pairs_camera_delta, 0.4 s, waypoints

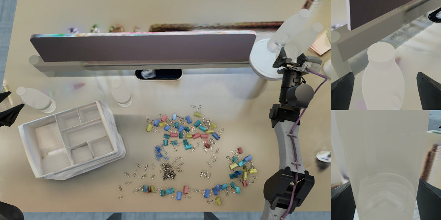R 457 -213 848, 18 -98 3, 98 18 -3, 59. L -532 -36 817, 65 -74 19, 76 63 -15, 66. Camera 1002, 1 -24 -97

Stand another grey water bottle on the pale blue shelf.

R: position x=-12 y=-6 z=+9 rotation rx=-1.0 ry=-0.4 rz=-0.9 grip=-18 | L: position x=+7 y=-14 z=+14 rotation rx=-0.4 ry=+0.1 rz=-0.6 grip=-1
